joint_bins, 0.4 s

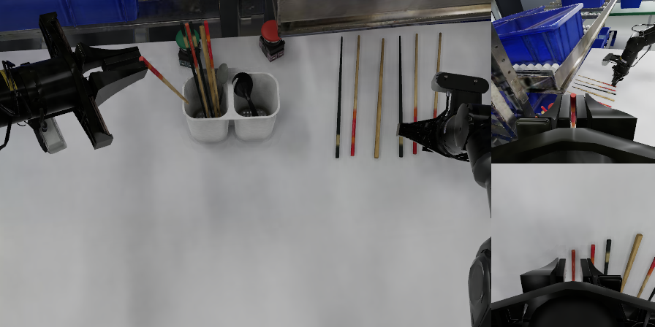R joints -6 126 -88 0 43 3, 471 -348 35, 26 -3 -96, 15 99 1, 20. L joints -4 103 -98 -67 62 -95, 446 104 357, 45 -83 -34, -89 -44 -11, 5. Camera 108 -30 1019, 31 0 -95, 1 -100 0

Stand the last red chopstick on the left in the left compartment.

128 128 128 128 128 128 57 128 127 129 128 127 129 0
